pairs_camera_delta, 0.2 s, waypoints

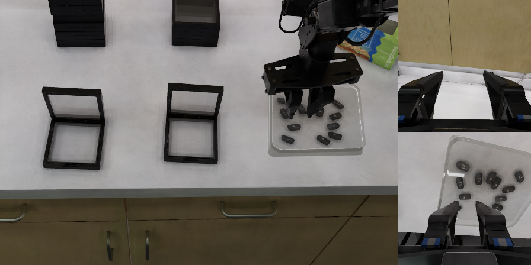R 173 -36 834, -4 54 84, 98 -14 13, 28. L -384 -83 271, -26 -87 42, 96 -17 24, 65. Camera 701, 9 -55 -83

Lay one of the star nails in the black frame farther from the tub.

R: position x=-4 y=+6 z=+2 rotation rx=-0.5 ry=+0.0 rz=-0.3 grip=-1 | L: position x=+0 y=+0 z=+0
